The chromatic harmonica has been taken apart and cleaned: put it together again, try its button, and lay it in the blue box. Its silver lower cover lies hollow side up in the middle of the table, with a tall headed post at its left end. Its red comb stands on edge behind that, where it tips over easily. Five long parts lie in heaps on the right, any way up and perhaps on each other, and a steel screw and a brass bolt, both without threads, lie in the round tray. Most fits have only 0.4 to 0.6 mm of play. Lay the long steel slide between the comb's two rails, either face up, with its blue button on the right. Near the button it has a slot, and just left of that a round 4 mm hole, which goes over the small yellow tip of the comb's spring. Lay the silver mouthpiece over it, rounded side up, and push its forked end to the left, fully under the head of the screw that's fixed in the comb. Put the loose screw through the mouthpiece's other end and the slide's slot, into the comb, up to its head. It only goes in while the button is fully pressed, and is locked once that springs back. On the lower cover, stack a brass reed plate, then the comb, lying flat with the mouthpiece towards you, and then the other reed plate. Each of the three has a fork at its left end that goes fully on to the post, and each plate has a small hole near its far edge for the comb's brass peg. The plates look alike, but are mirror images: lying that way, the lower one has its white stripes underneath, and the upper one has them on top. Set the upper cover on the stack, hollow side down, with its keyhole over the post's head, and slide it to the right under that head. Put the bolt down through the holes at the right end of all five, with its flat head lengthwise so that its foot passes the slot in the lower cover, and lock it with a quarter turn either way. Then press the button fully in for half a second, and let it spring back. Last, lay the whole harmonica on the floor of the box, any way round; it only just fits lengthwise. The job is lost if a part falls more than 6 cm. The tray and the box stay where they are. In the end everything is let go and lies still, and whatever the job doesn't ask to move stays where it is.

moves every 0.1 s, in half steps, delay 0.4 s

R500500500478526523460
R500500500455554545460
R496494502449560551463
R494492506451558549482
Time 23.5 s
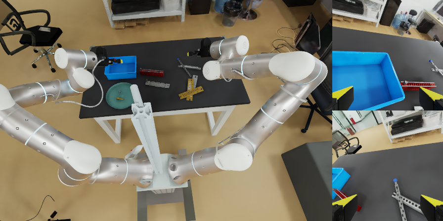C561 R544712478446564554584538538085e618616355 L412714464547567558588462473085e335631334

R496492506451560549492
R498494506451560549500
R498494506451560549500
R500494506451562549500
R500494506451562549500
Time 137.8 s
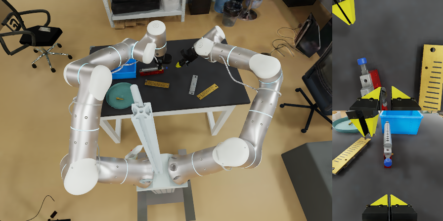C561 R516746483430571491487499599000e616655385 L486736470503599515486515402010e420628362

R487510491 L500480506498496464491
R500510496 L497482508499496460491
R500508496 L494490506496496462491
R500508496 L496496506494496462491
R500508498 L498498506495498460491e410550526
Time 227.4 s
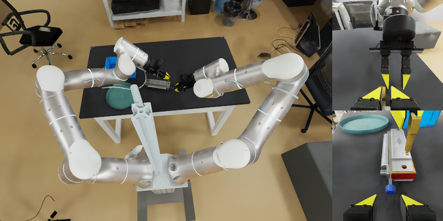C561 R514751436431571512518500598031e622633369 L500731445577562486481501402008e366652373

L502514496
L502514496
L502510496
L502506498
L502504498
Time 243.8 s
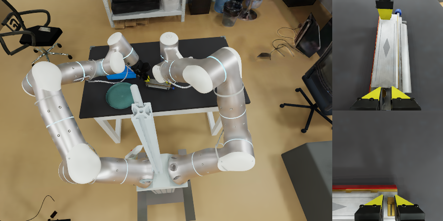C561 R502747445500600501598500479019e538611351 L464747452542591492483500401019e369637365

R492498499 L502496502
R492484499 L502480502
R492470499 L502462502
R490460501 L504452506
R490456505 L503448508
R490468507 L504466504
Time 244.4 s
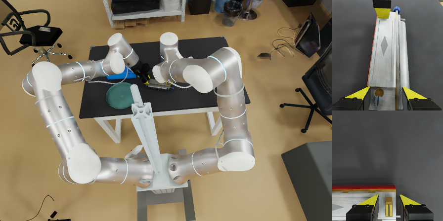C561 R502747445500600501598500480026e539611351 L464748451542591492483499401039e369637365

R490480507 L504480504
R492490503 L504492500
R492490503 L504494500
R492490503 L504494500
R494492504 L504494500
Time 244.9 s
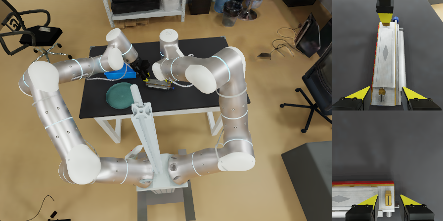C561 R502742444500600500598500480027e540609349 L463740452542591492483499401039e369634363

R496494502 L504496500
R496498502
hold
hold
hold
hold
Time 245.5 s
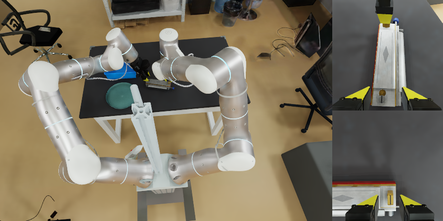C561 R502741445500600501598500480027e541608349 L464740452542591492483499401039e369634363

R500492498
R500484498
R500486500500466498472
R500492502500430498472
R500500496498420500485
R503506492498420502500
R503506492498420502500
R503506492498420500500
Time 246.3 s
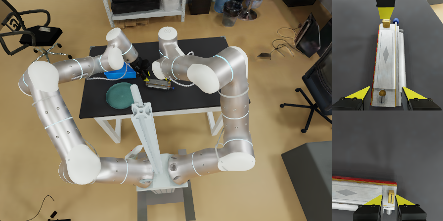C561 R501738445501600502600499499007e543607349 L464740452542591492483499401039e369634363

R500504494498420500500
R500504494498420500500
R505498490501450514500
R509492485502478526500
R525494480504486532500
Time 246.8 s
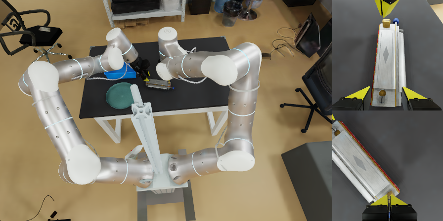C561 R501738446500600502572498569000e557607355 L464740452542591492483499401039e369634363

R534502476506486532500e612502503
R546516469504488530500
R550524465504488530500
R546530467504490528500 L527504490502500502540
R540532469504490524500 L555510482504500506540
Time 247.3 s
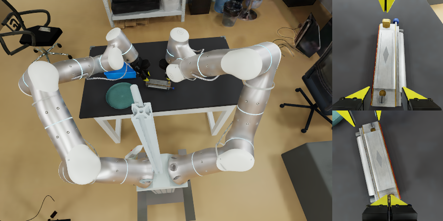C561 R502735445481598506542502591000e575607357 L464740452542591492483499401039e369634363

R532530474505492520500 L566514470501504508531
R528530476505494520500 L572516465501506508512
R526530478505492520500 L566514472501504508500
R523530479503494518500 L560514472501504508500
R515520485501496512500 L541510483502504506500
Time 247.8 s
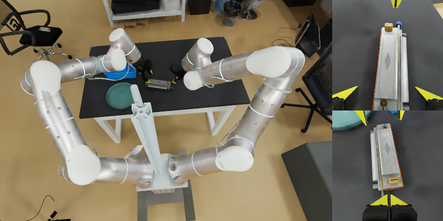C561 R511739440457590510531504595000e598611359 L470740451540592494484500401076e372633364

R509524487505494514500 L516506493
R507528490509492521500 L500504500
R511536487505494520500 L494506502
R503530490501498514500 L494504500
R492520495501498508500 L496502500
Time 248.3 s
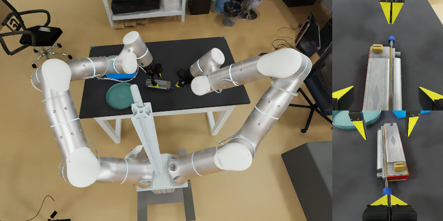C561 R515745437444582512524502597000e611619363 L483742445535593494482501402083e382632366

R488516497502498506500
R492514499
R492514499500498504500
R492512499
R494512500502498504500
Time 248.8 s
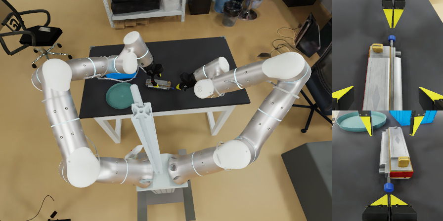C561 R516750436434573514520500598000e621630367 L483742445534594494482501402083e382632366

R494510498
R498508498
R498504498
hold
hold
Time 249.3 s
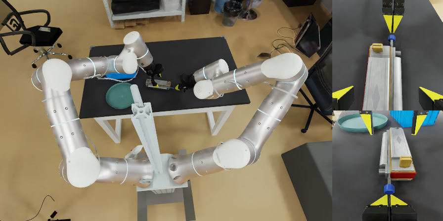C561 R515752437431571514519499598000e622633369 L483742445534594494482501402083e382632366

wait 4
L500520498
L500536498
L500542496
L500540494
L500532498
L500526498
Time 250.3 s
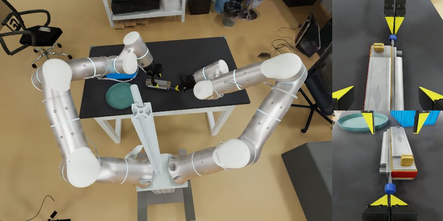C561 R514753436431571514518499598000e622634370 L483743446535594495482502402083e382632366

L500522498
L500518498
L500514500
L500514500
L500514500
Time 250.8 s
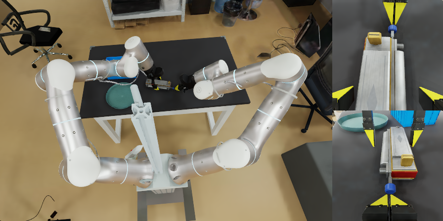C561 R514753436431571514518499598000e622634370 L483750445534594495482501402083e383636369

L500514500
L500514500
L500510500500500500460
L500506500500500500460
L500502500500500500460
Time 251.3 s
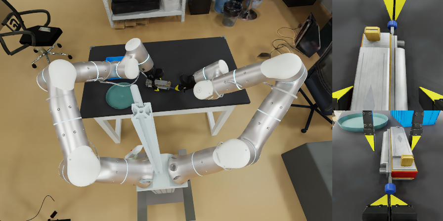C561 R514753436431571514518499598000e622634370 L483753445534594494482501402083e383637370

L500502500500500500460
L500502500500500500460
L500504500500500500460
hold
hold
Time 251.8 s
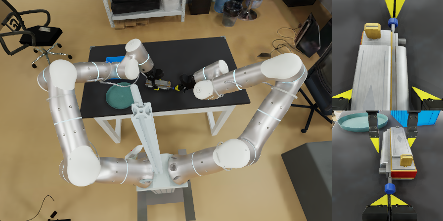C561 R514753436431571514518499598000e622634370 L483754445534594495482501402063e383638370

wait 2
R492502499
R488502501
R488502499
R494500502
R496500504
R494500504
R494500504
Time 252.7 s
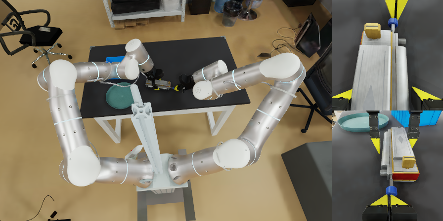C561 R513753436431571513518499598000e621634371 L483754445534594495482501402063e383638370

R494500502
R494500504
R494500504
R494500504
R496500502
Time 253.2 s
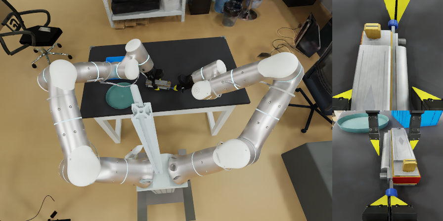C561 R511753436431571513518499598000e620634372 L483754445534594495482501402063e383638370

R496498500
R496498500
R496498500
R496498500
R496498500
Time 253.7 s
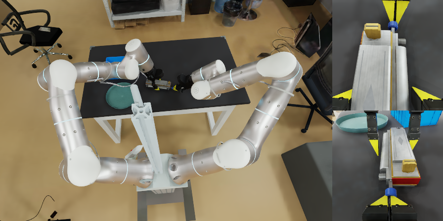C561 R511754437431571513518499598000e619635372 L483754445534594495482501402063e383638370

R496498500
R496498500
R496498500
R496498500
R496498500
R496498500
R496498500
R496498500
R496498500
R496498500
R496498500
R496498500
R496498500
R500498498
R504498494
R508498495
R510498497
R520496497
R526498496
R547482491 L500498498
R557466488 L500492498
R561456494 L502490498
R544466497 L502490500
R522482497 L504474502
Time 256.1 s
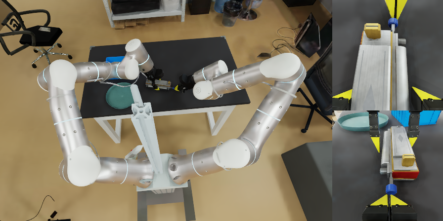C561 R515754436431571513518499598000e622634370 L483754446534594495482501402063e383638370

R506494496 L504462502
L506460506
L507458510
L507462509
L509462509
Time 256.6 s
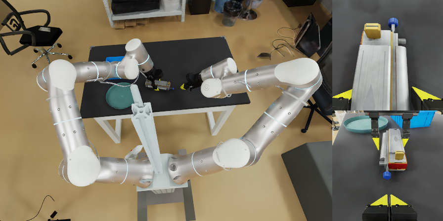C561 R524748434431571514518499598000e631632360 L482753444533594493481500402063e383637369

L509464509
L511466509
L509468509
L509468509
L509468509
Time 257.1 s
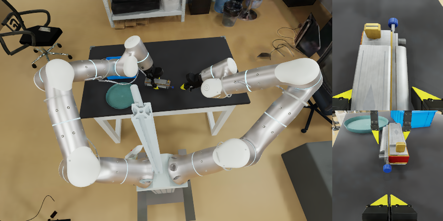C561 R524747434431571514518499598000e632632360 L481749444533594493481499402063e382634368

L511472509
L511476509
L509478509
L509480509
L508484507
